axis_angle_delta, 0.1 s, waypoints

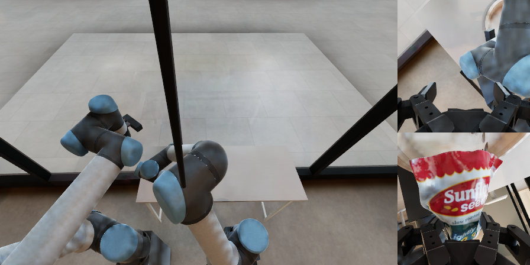R 243 -18 125, -26 -88 -40, 86 -39 31, 55. L 326 246 375, 0 -1 -100, -67 -74 1, 85. Camera -104 -31 1044, 62 -4 -78, -5 -100 1

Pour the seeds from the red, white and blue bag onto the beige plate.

right position: 0.9 1.0 0.2; rotation: -0.73 0.68 0.00 8.9; gripper: 1.5
left position: 0.0 0.0 0.0
